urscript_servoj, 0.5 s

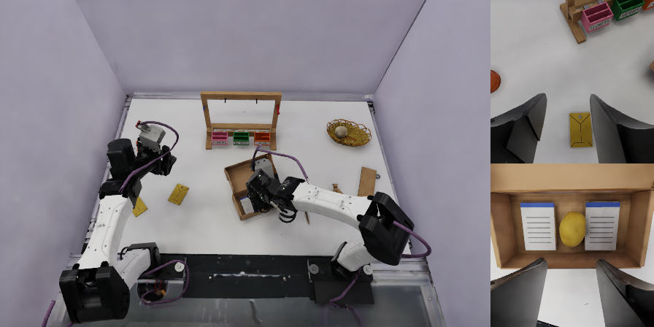R joints 54 88 54 -30 17 28, 215 -57 79, 48 18 -86, 35 -94 0, 53. L joints 5 57 40 -11 27 13, 320 268 200, 82 -37 -43, -41 -91 0, 52. Camera -149 10 974, 50 0 -87, 1 -100 1
servoj([0.9400, 1.5293, 0.9465, -0.5243, 0.2900, 0.4873]) # right
rq_move(105) # right
servoj([0.0788, 0.9974, 0.7025, -0.1916, 0.4704, 0.2327]) # left
rq_move(109) # left

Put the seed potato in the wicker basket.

servoj([0.9210, 1.6524, 0.9275, -0.3721, 0.3152, 0.5177]) # right
rq_move(103) # right
rq_move(107) # left
